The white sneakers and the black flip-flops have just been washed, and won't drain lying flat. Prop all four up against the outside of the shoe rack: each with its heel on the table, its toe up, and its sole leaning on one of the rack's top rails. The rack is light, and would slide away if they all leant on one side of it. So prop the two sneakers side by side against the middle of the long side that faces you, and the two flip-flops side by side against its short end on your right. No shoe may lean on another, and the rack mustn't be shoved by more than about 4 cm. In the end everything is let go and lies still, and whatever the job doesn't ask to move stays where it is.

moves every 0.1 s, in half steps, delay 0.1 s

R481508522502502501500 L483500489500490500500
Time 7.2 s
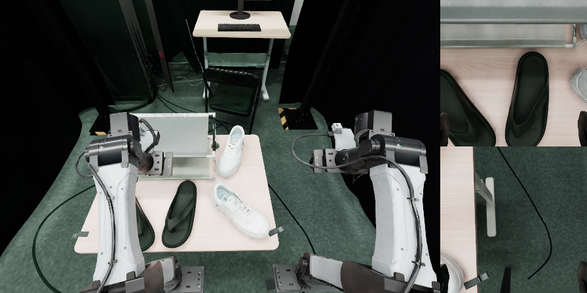C551 R583631334501588547600500498098 L445632333500589545600499502098

R462516545504502499500 L465500477500480500500
R467516542 L468498476500482500500
R466518552506508500500 L462494468502476501500
R465516561511512499500 L461492463502474501500
R454518572513510500500 L452494457502468501500
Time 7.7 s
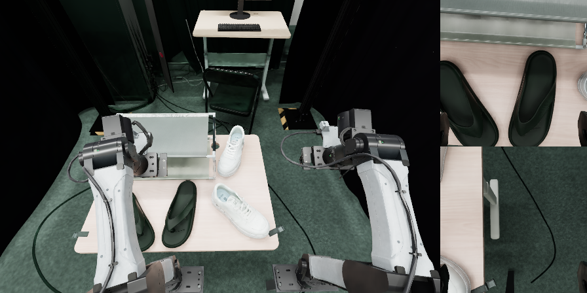C551 R576633339500588548600500500098 L440632331496590544599499511098

R466514559511510499500 L465496464500476500500
R471514562513512500500 L465498464499476498500
R466514565513514498500 L463498462499474498500
R451520573513512498500 L455500455499468498500
R463516560511510499500 L470498462501476498500
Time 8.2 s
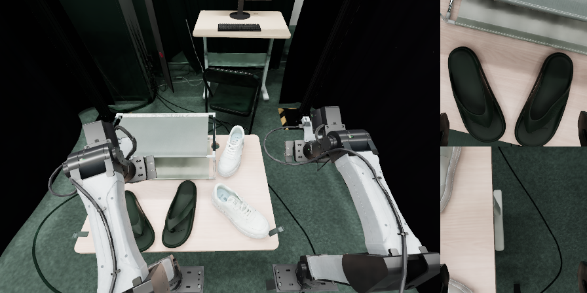C551 R566638350502586551600499498098 L431631325488589544596500528098

R468516559513512500500 L472498460500476500500
R465514563515514500500 L468498459498474499500
R452520571515512498500 L457498454498470499500
R461518560511510499500 L467500463498476499500
R465516561513510500500 L469498464500476500500
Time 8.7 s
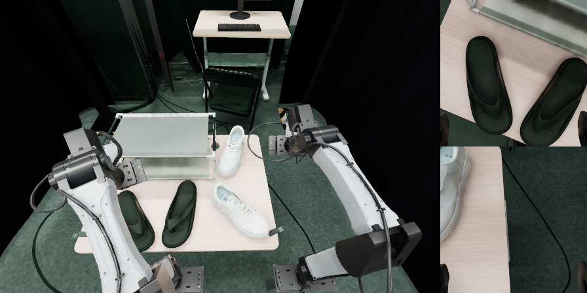C551 R557643361503584554600499496098 L423631320481589541590500543098

R462510564517512499500 L470498462501474498500
R449512574519510499500 L461498455501470498500
R458506563517510499500 L471498464500476500500
R462502566516510501500 L473498465500478500500
R461498568521512500500 L469498464500476500500
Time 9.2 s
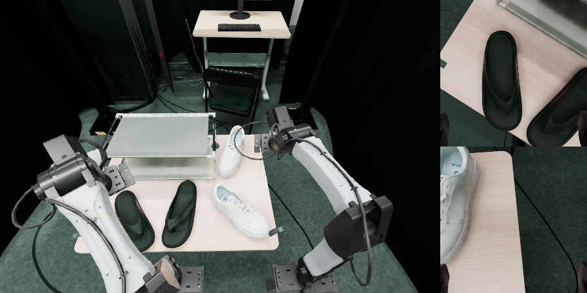C551 R548651370506583556600497493098 L416631314475589538583500556098

R448502576521510500500 L461498457500470500500
R457502560516508501500 L472498467500478500500
R459506561516510501500 L472498469500478500500
R460506565518512501500 L467498469500476500500
R449512574518510501500 L460498465502472501500
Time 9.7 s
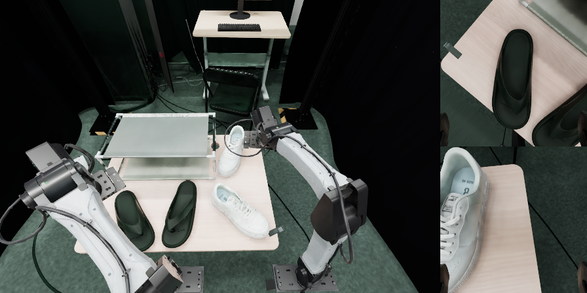C551 R540655380508580560599497490098 L409631308470589534574500567098

R458510558516508501500 L468498474502478501500
R461516555515508500500 L468498476502478501500
R460516557515510500500 L464498475500476500500
R453520565516510501500 L459498471500474500500
R461520555514508502500 L465496477501478502500
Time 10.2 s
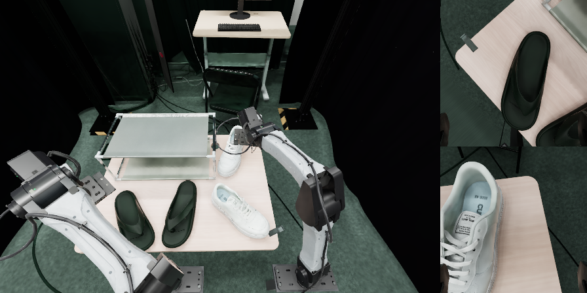C551 R531662390510577563599497488098 L403632303466589529563500577098

R470522543510508501500 L470490481503482503500
R478514537508508502500 L475488484503484505500
R478510537510508503500 L475488484503486503500
R478512531508506502500 L479488487503488503500
R482512524506504500500 L480488490503488503500
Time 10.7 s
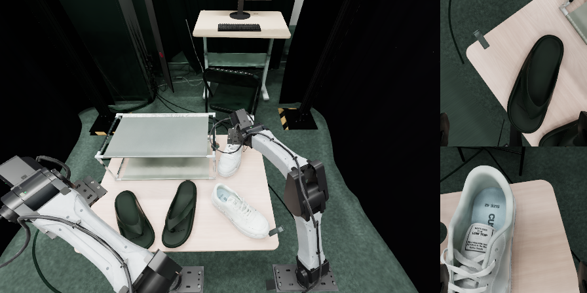C551 R526669396511576564599498486098 L398633300463590525556500583098

R483508522506504500500 L483488493503490503500
R486504521506504500500 L483488493503490503500
R485502523508504500500 L484488491503490505500
R486504521506504500500 L486488492501492504500
R486506521506504500500 L486488490501492504500
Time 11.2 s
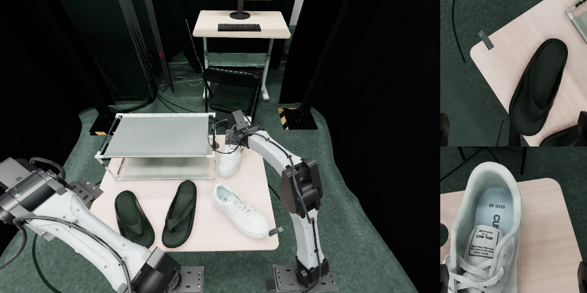C551 R524673398511577563599498485098 L397633299462589524553500585098

R489502517506504500500 L488490492501492502500
R494500515506504500500 L488490492501492502500
R494494513506504500500 L491490495501494502500
R494494513506504500500 L491488495503494503500
R495494511506504500500 L493488494503496503500
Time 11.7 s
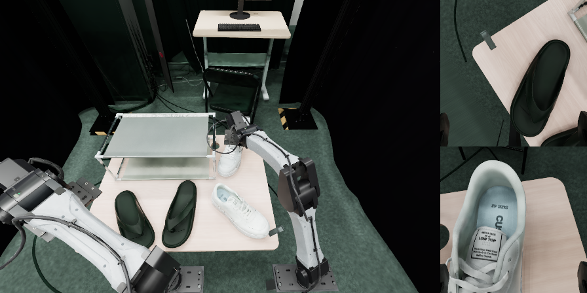C551 R523674399511577563599499485098 L396633298462590523551500586098

R495494511506504500500 L493488496503496503500
R495496509504504499500 L494490498
R498496508 L498494499
R499498504
hold
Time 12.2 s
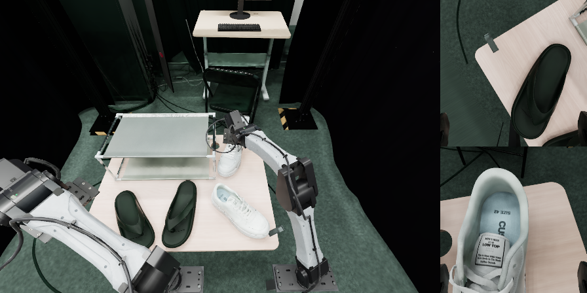C551 R522673400512575565599499483098 L395631297460589523550500587098

hold
hold
hold
R492516506496500501500
R483534514491500502500
R478554517487500500500
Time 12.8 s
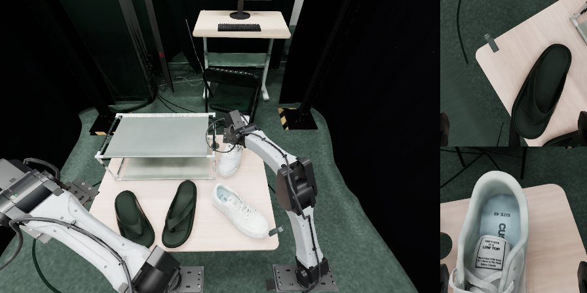C551 R521673402512575565598499483098 L395631297460589523549500587098

R480572511481500501500
R488558499483498501500
R492552493483498501500
R492544491485498502500
R491542495486500504500
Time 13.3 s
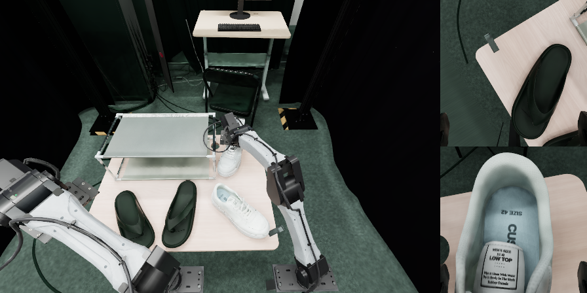C551 R518683406513578561598498482098 L395631297460589523549500587098

R492544493487498502500
R495542490487498502500
R497534491487498502500
R497530491489498503500
R497526491491498503500
